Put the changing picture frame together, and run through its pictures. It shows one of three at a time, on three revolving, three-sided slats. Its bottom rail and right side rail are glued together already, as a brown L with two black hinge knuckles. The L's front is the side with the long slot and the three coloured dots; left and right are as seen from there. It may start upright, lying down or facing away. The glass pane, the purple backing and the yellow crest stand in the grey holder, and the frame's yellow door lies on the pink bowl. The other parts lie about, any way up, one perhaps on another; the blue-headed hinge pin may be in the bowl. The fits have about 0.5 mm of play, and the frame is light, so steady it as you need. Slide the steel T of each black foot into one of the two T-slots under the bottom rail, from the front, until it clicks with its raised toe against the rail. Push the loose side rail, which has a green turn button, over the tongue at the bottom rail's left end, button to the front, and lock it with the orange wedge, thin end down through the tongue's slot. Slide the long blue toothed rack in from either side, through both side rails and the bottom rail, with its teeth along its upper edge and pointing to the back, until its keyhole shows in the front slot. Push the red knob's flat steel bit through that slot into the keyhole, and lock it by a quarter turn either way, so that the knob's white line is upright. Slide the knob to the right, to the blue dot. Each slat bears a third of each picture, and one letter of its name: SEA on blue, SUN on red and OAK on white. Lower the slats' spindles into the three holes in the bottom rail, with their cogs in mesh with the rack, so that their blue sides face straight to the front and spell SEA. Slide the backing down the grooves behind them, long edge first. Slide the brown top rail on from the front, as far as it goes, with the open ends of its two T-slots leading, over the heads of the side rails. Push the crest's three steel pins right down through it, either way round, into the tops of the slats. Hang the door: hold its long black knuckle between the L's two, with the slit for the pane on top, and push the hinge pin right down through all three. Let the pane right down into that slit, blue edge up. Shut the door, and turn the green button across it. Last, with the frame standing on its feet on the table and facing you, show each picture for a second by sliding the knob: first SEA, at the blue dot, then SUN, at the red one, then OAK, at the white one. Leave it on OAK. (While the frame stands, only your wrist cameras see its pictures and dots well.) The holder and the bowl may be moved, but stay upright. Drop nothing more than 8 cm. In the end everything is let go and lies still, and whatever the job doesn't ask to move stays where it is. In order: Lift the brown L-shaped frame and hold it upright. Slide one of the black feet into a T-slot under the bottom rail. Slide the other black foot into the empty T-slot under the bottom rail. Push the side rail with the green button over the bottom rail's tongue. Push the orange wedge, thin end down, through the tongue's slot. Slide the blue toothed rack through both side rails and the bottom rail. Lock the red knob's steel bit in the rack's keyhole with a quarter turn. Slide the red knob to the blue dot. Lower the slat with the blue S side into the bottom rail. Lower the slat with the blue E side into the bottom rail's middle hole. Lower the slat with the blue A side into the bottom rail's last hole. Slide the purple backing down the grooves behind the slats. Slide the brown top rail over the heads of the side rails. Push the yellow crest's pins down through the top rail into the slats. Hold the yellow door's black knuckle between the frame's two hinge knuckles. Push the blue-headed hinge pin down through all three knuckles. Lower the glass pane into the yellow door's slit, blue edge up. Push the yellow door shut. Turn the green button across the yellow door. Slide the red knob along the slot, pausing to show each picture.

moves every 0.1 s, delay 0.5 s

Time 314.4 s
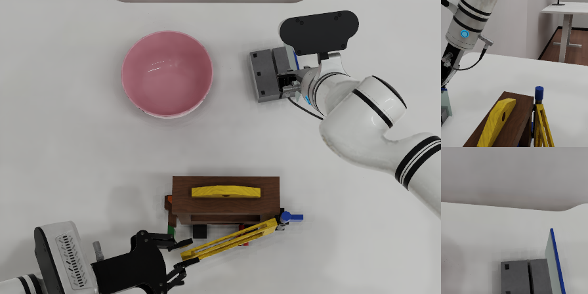C575 R532722341492587549598499518015e569631259 L492704267581549531535500406019e398637204

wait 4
R500491500 L491494497
R500483500 L482489493
R501476502 L470482490
R501475501 L463478487
R498469492500493500498 L468482490
R494464483500485500498 L477487493
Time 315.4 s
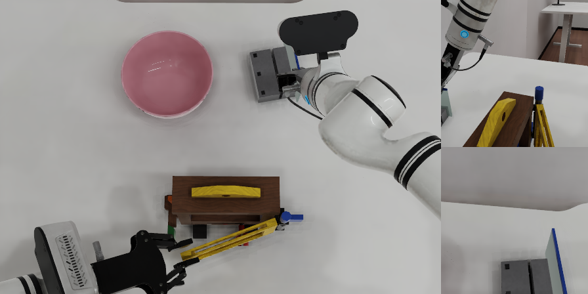C575 R531722341492587549598499518003e569631260 L491703267582549530535500406019e397636203

R492455470500477500498 L489492497
R490448461500471500498 L496498500
R488443457500468500498
R489443456500468500498
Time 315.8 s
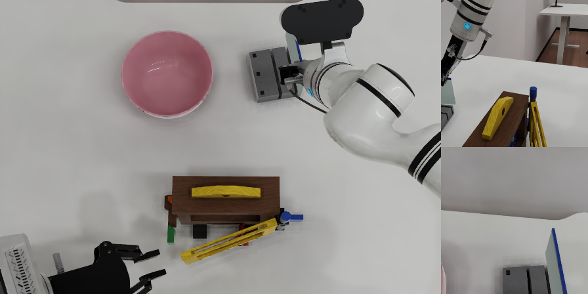C575 R531712340491587549598499520003e575627260 L480696262582549530535500406019e393629196

R489450457500469500498
R490457457499469500498
R489472456499468500498
R488483457499468501498e505496497
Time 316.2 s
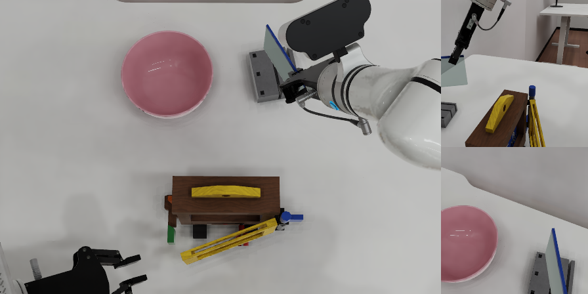C575 R526694327475587542584498554003e589618259 L476694261581550530535500406019e391626193

R490498455498469500498
R490507456499469500498
R489512454498468500498
R489514454498469500498
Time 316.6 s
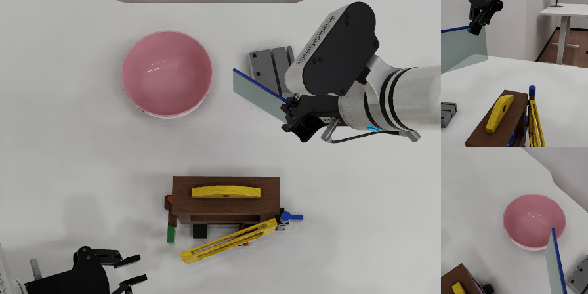C575 R521675308459587525550498587003e599607257 L476694261581549530535500406019e391626193

R489520460498472500498
R489525464498475500498
R493525479498487500498
R496523493499497500498
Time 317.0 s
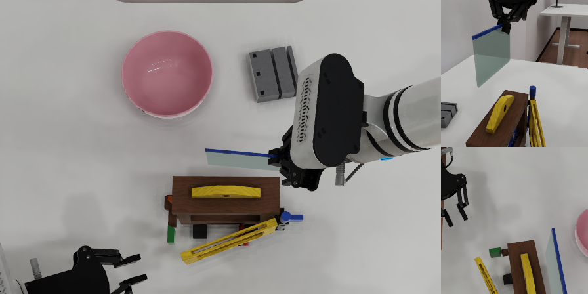C575 R516674290452588503503498600003e598608257 L476694261581549531535500406019e391626193

R499514500
R500505499
hold
hold
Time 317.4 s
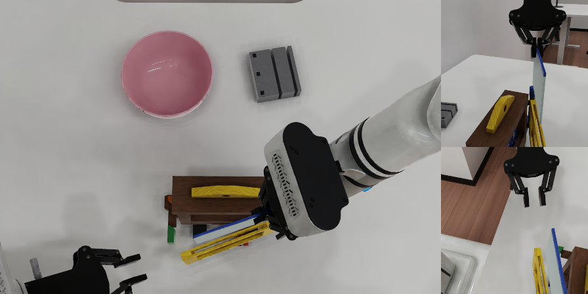C575 R512683275454587483466500594003e593613259 L476694261581549531535500406019e391626193

hold
R499503500
R498506500
R498507500
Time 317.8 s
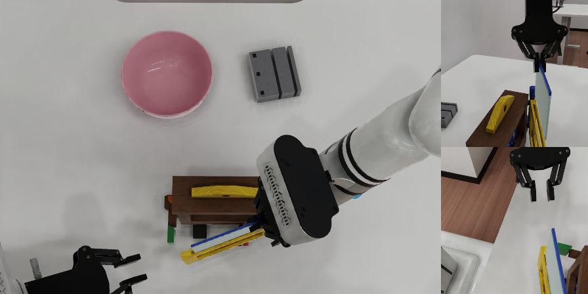C575 R511687274455587483465500594003e592616259 L476694261581549531535500406019e391626193

R498507499
R498507500
R499505500501500500498
R500503500
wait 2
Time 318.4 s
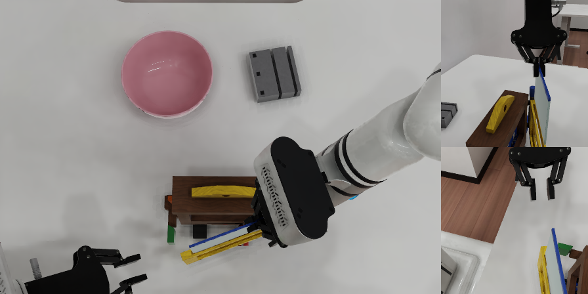C575 R510689274455587483465500594003e591617259 L476694261581549531535500406019e391626193

hold
hold
hold
R501500501499499501498
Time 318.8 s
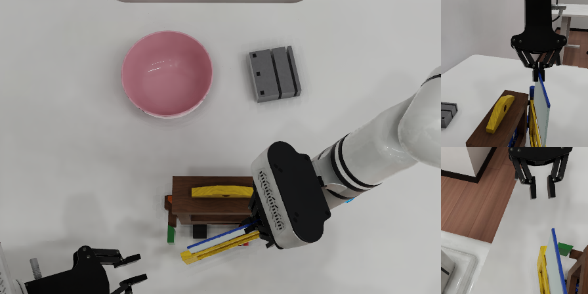C575 R510691274454587483465499594003e591618259 L476694261581549531535500406019e391626193

R501502501
R500504500
R499504499
R500505500
R500505500
R500505500
R500504500
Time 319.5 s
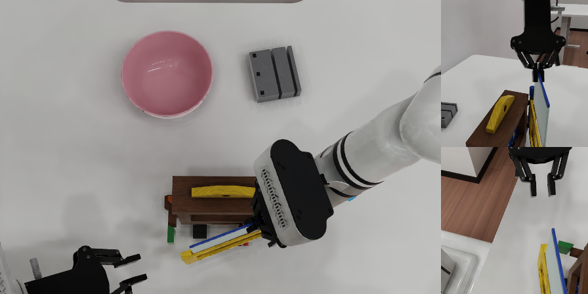C575 R510691274454587483465500594003e591618259 L476694261581549531535500406019e391626193

hold
hold
hold
hold
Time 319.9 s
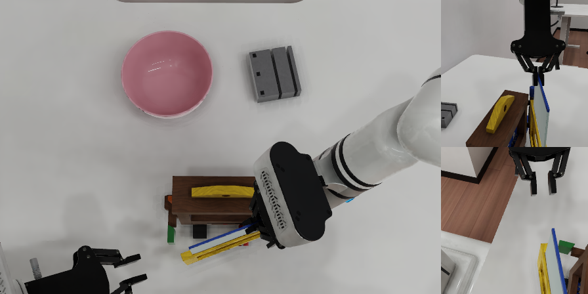C575 R510693274454587483465500594003e591619258 L476694261581549531535500406019e391626193

R500504500
R500509500
R500512499
R500512499
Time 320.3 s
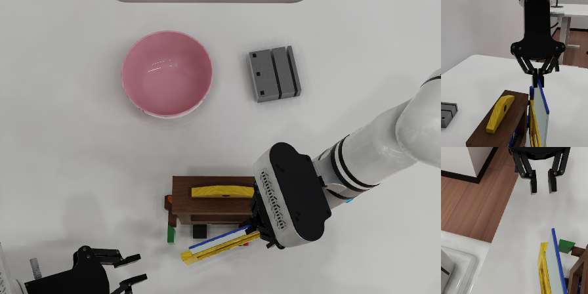C575 R510694274454587482465500593003e591620258 L476694261581549531535500406019e391626193

R500512500
R500512500
R501512500
R501511500
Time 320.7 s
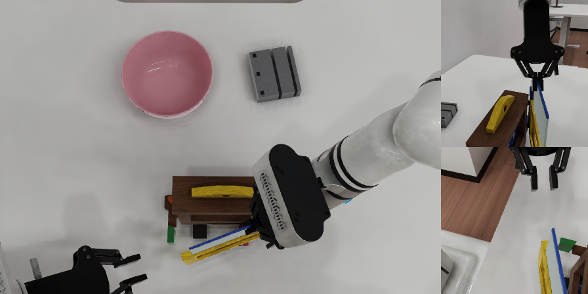C575 R510696274454587482464500593003e590621258 L476694261581549531535500406019e391626193

R500507500
R500506500
R500507500
R500508500
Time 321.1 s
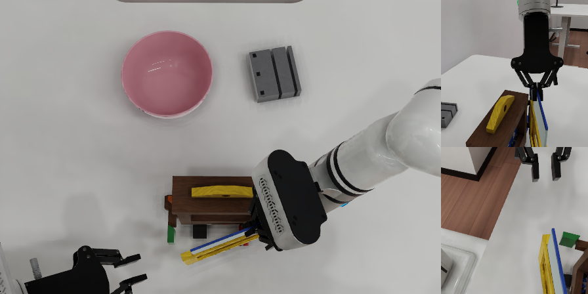C575 R510701274454587482464500593003e589623257 L476694261581549531535500406019e391626193

R500505500
R500505500
R500506500
R501506500
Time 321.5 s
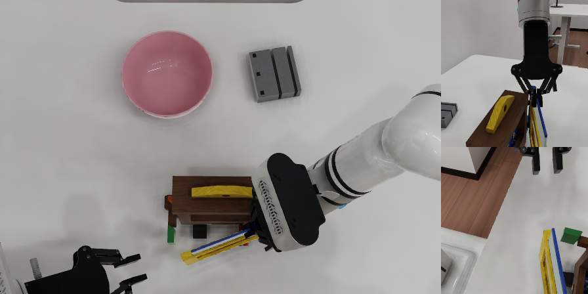C575 R510704274454587482464500593003e589625256 L476694261581549531535500406019e391626193

R500503500
R501502500
R501502500
R501502500
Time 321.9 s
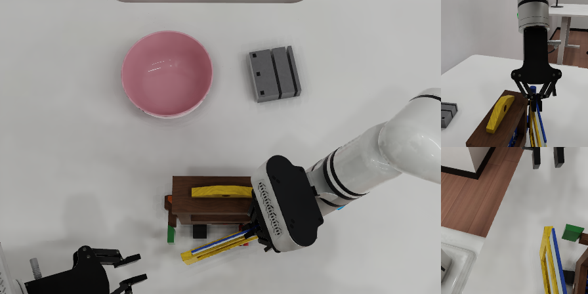C575 R510706274454587482464500593003e588626256 L476694261581549531535500406019e391626193

R501502500
R501502500
R501502500
R501502500
R501502500
R501502500
R501502500
R501502500
R501502500
R501501500
R501499500
R501499500500501499514
R501500500500500499508
R501500500501499500505
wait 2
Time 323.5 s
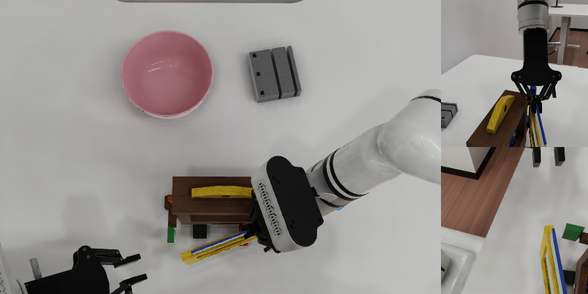C575 R510707274454587482464500593003e588626256 L476694261581549531535500406019e391626193

hold
hold
hold
hold
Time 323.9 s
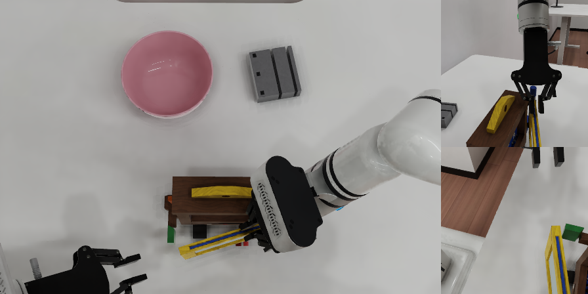C575 R510706274454587483464500593009e588626256 L476694261581549531535500406019e391626193

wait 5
R505492502 L501507504502500501480
R509483503 L502515509504499502480
R506477502503497501491 L504527516508499504491
R502476499507493503491 L506536521510500505500
R493487490514486504500 L506538522510499505500
R485499484520481505500 L506537522510499505500
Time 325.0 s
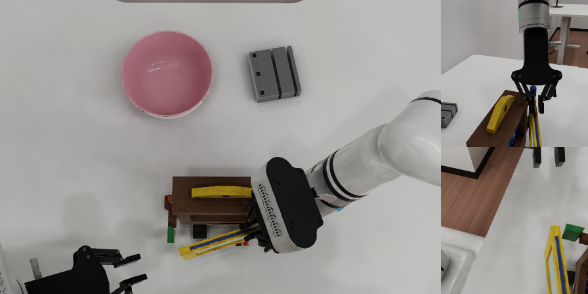C575 R511706274454587483464500593009e589625256 L476694261581549531535501406015e392627194

R480503477521478506500 L504528516507499504500
R480503477521478506500 L503519512504499502500
R477516483515485504500 L501509506
R472529488508491503500 L501502502
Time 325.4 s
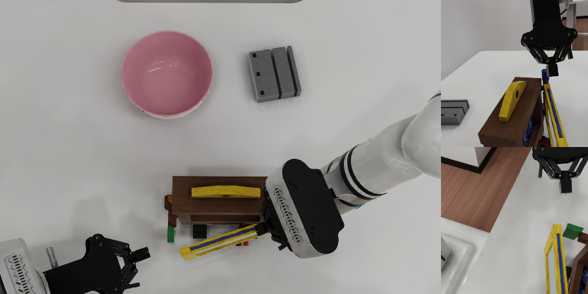C575 R514700274455588486457492590000e593622255 L477706268578550537535515407000e398635195

R477522502503496502500
R484509513
R488501521
R489498521
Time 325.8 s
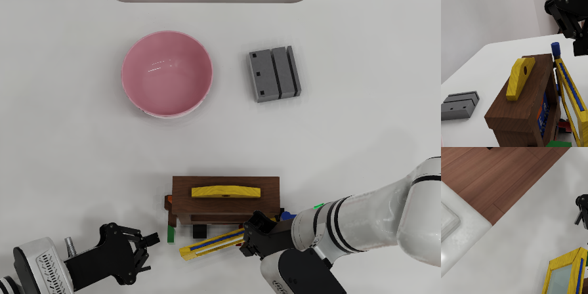C575 R508703267452588499435465568000e596625250 L479716274575550543535525410000e405643197

R493497518
R494496514
R495497507
R495497502
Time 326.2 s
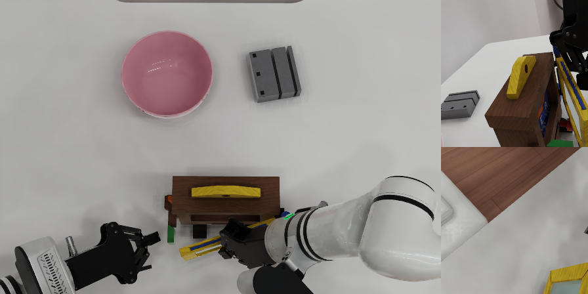C575 R501711269451587501431461562000e591630251 L479716274575550543535525410000e405643197

R495497500
R495497500
R496497500
R496497500
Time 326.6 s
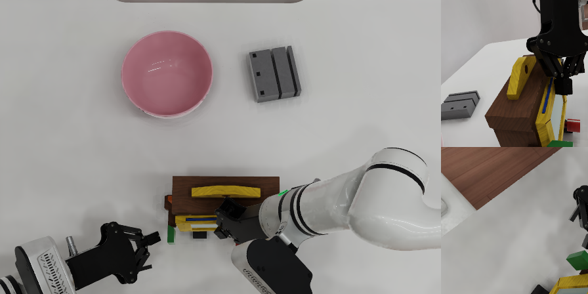C575 R500711275451587501432461562000e588630253 L479716274575550543535525410000e405643197

R497497500
R497498500
R498499500
hold
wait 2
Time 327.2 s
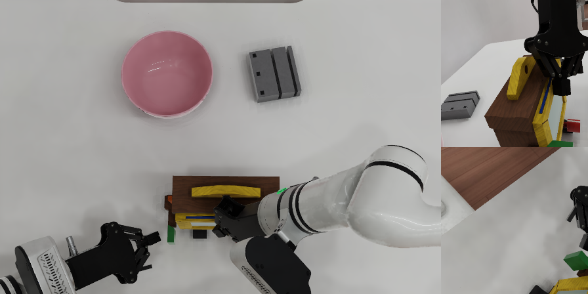C575 R499710276451587501432461562000e587630254 L479716274575550543535525410000e405643197

L506499501
L511499502501499500500
L514497501
L513495499
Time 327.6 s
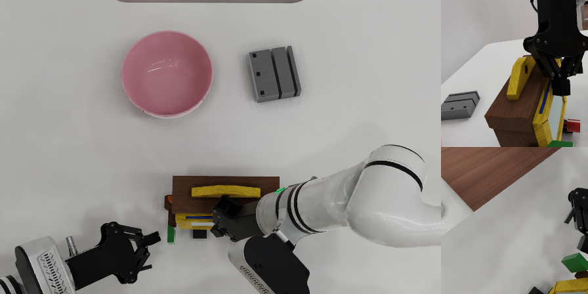C575 R499710276450587501432461562000e587630254 L479716274575550543535525410000e406643197

L511494499
L510494498
L509497498
L509499498
L507500499
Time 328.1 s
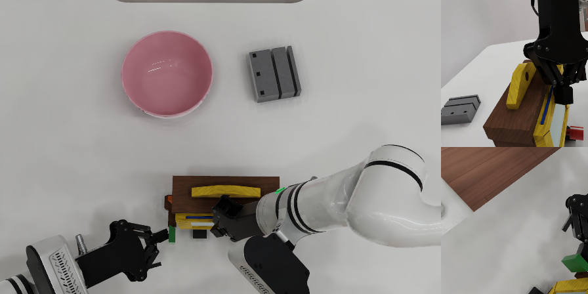C575 R499710276450587501432461562000e587630254 L483715275575549544536526410000e406644197

L507502499
L505505499
L505507498
L503504499
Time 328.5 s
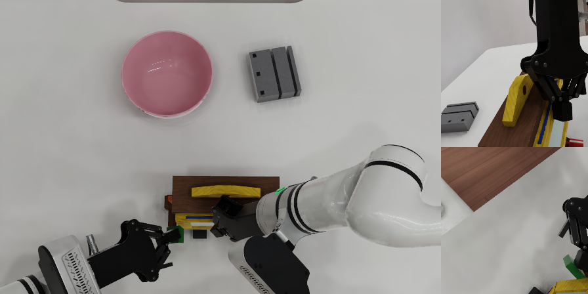C575 R499710276450587501432461562000e587630254 L487713275575549544536526410000e406644197

L501502499
hold
hold
hold
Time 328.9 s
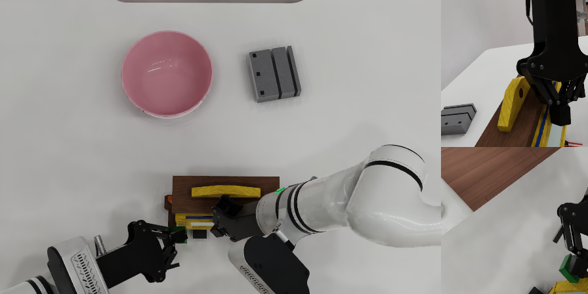C575 R499710276450587501432461562000e587630254 L489714275575549544536526410000e407644198

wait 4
R503495495 L495494497
R506491490 L489488494
R508486488505495502500 L481491487502499500500
R508482489509491505500 L477496481504498500500
R509494487515486509500 L474517472508494499500
R512507486520483511500 L472533467513490499500
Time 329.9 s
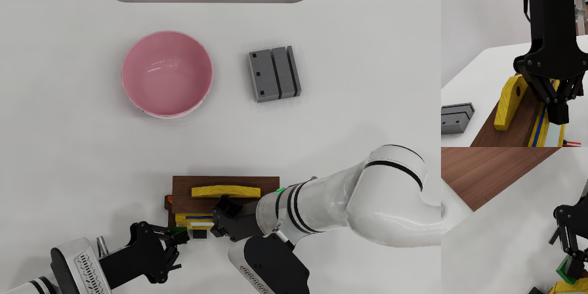C575 R499710275450587501432461562000e588629253 L489714274575549544535526410000e407644197

R525526485522485509500 L493545490508488500500
R533536489524487508500 L516547519505488501500
R535542493525492500500 L530534534503492502500
R531540500526497494500 L529525532499495502500
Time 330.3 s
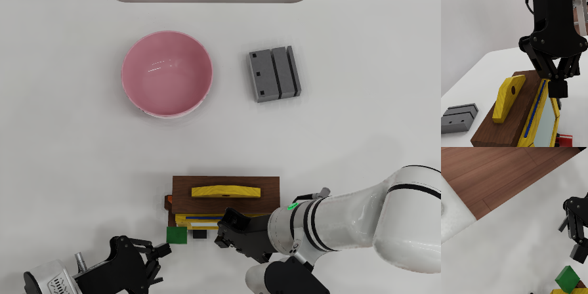C575 R500704271445583504429451551000e595628249 L482712269574546548536533413000e409643189

R520534499528495493500 L521515526
R519534500528496492500 L516511517
R510530508525494493500 L510508511
R501525516523492495500 L507505508
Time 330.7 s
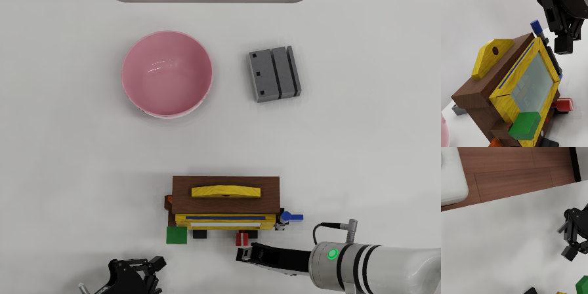C575 R509714267433572518428431512000e607632230 L482729268566541563546545423000e428651185

R495514518518492498500 L503502504e494500506
R493510513511493499500 Le491499503
R495504508506496499500 L500502498
R498502501
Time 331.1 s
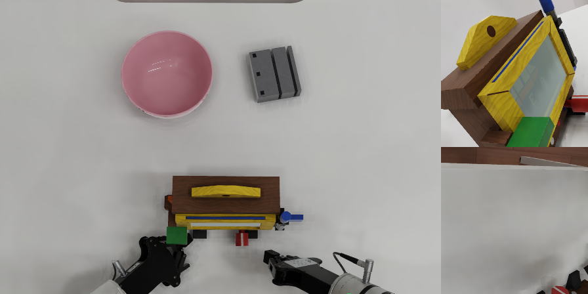C575 R518727269438567541422441479000e605640210 L490735277563542565547546425000e435655194

R500502498e501499503
Re501499504
hold
R502501499
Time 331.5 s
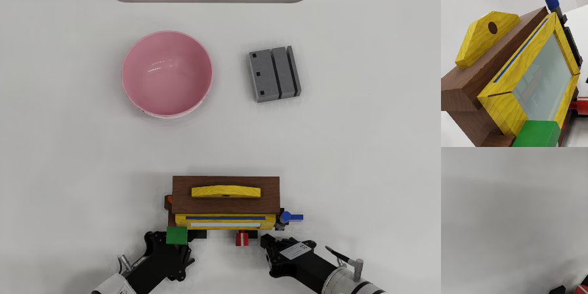C575 R517733276436558550423450460000e600645211 L491736279563542565548545425000e435656196

R502501499
hold
hold
hold
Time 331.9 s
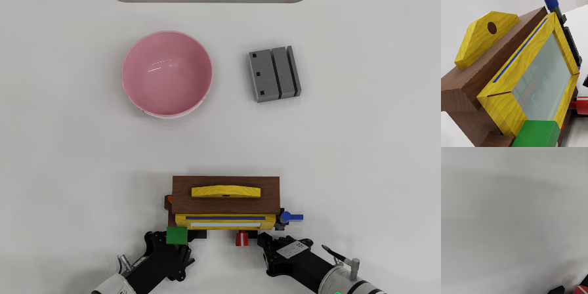C575 R516733276436558550423450459000e599645212 L491736279563542565548545425000e434656197

hold
hold
hold
hold
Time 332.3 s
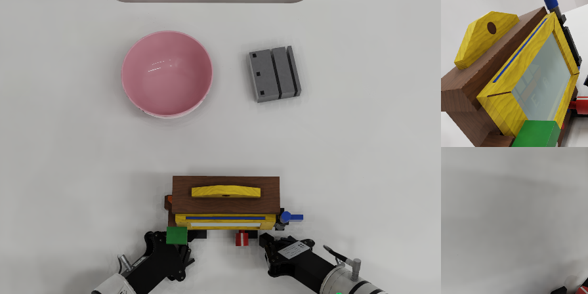C575 R516733276436558550423451459000e599645212 L491736279563542565547546425000e434656197

hold
hold
hold
hold
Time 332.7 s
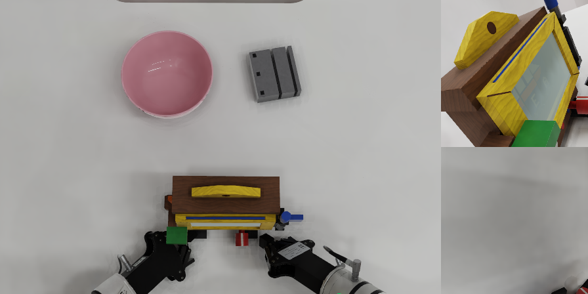C575 R517733275436559550423451459000e599645212 L491736279563542565547546425000e434656197

hold
hold
hold
hold
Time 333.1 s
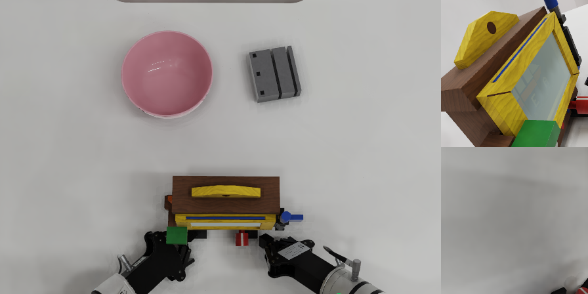C575 R516733275436558550423451459000e599645212 L491736279563542565547546425000e434656197

hold
hold
R493501502
R487502503499499500500
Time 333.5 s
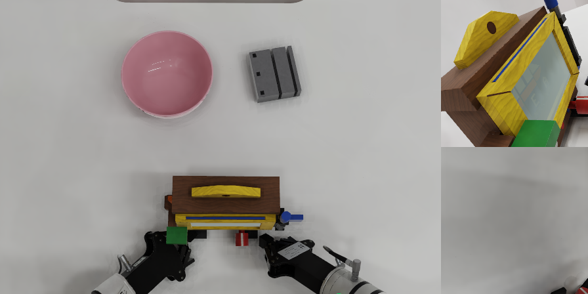C575 R516733275436558550423451459000e599645212 L491736279563542565547546425000e434656197

R482501503
R484501502
R489501500
R492501500
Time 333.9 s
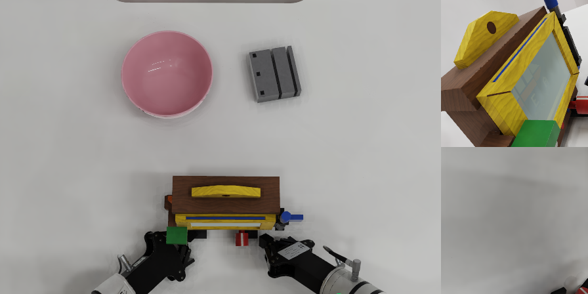C575 R516733275436559550423451459000e599645212 L491736279563542565547546425000e434656197

R492501501
R491500501
R492500500
R495500500
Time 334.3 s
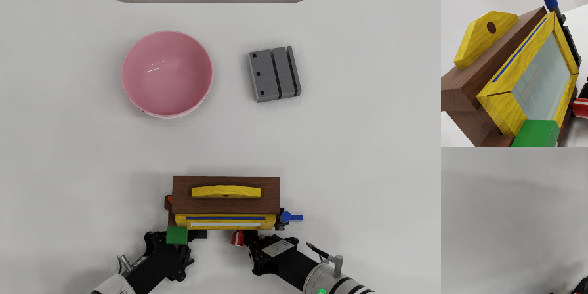C575 R510733276435559549424451458000e596648212 L491736279563542565547546425000e434656197

R494500500
R493500501
R493500500
R497500500
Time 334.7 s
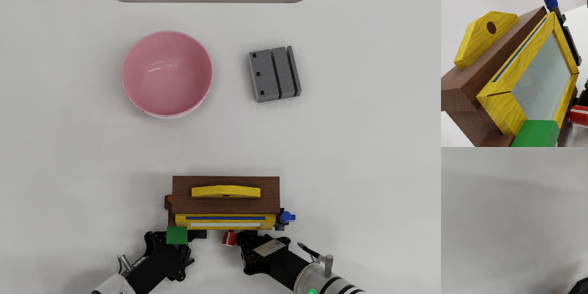C575 R507734276435559549424451458000e593649211 L491736279563542565547546425000e434656197

hold
hold
hold
hold
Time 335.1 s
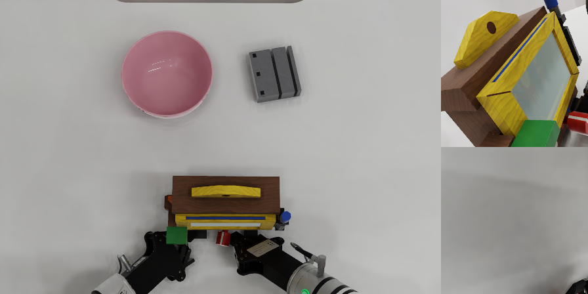C575 R505734276435559549424451458000e592650211 L491736279563542565547546425000e434656197

hold
hold
R499500501
R498500501501501501500
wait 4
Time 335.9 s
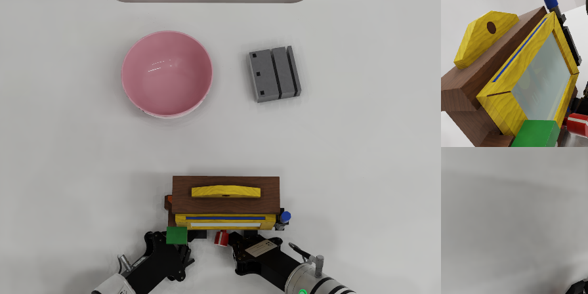C575 R504734276435559549424451459000e591651210 L491736279563542565547546425000e434656197

hold
hold
hold
hold
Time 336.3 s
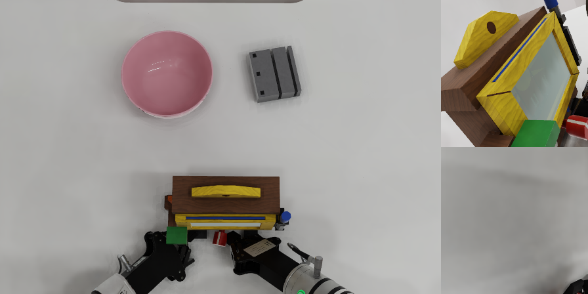C575 R504734276435558550424450459000e590651210 L491736279563542565547546425000e434656197

hold
hold
hold
hold
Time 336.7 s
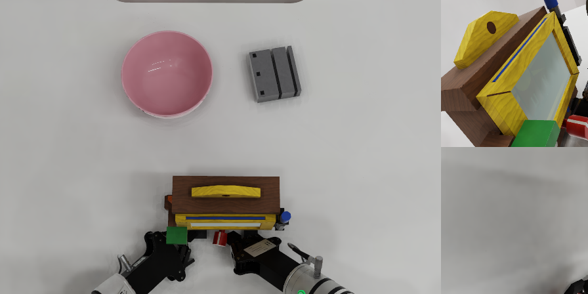C575 R504734276435558550424450459000e590651210 L491736279563542565547546425000e434656197

hold
hold
hold
hold
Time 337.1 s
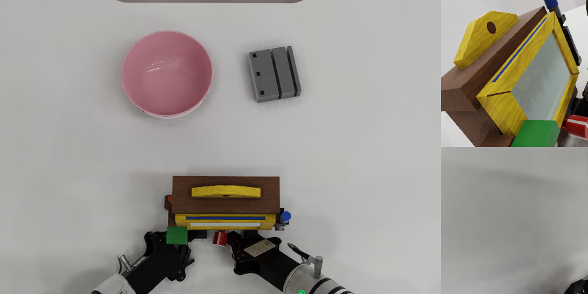C575 R504734276435558550424450459000e590651210 L491736279563542565547546425000e434656197

R496500499
R492500499
R493499500
R494499501
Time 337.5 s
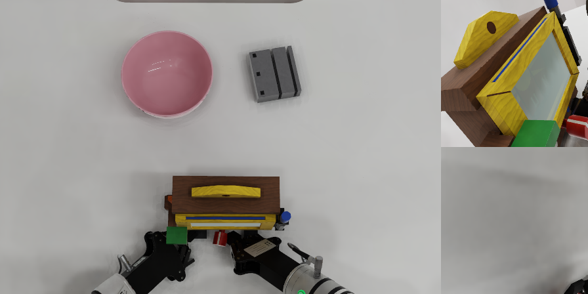C575 R504734276435558550424450459000e590651209 L491736279563542565547546425000e434656197

R494500500500500499500
R492499500
R493499500
R494498501
